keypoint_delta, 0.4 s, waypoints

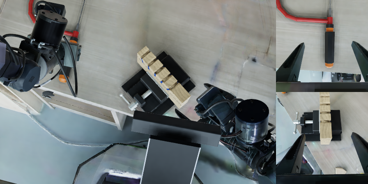R 116 934 179, -55 53 64, 76 0 65, 77. L -175 988 317, 12 86 50, 98 -1 -21, 78. Camera 1078, 0 98 20, 100 0 0

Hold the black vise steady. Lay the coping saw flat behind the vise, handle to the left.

R500500500504501502497500497 L508512505494502497502502494
